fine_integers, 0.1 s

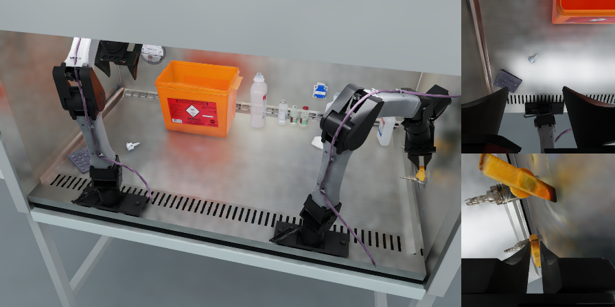R 247 -597 141, 30 -38 -87, -19 -92 34, 14. L 274 352 306, 47 -1 -88, 1 -100 1, 87. Camera -741 -257 907, 75 18 -64, 24 -97 0
24691,-59744,14102,27169,-1792,4703,1405,27437,35247,30643,30397,189,7537,8700

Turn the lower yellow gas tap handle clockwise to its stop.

24734,-59682,14266,27142,-1589,4680,2678,27437,35245,30649,30396,188,7540,8700
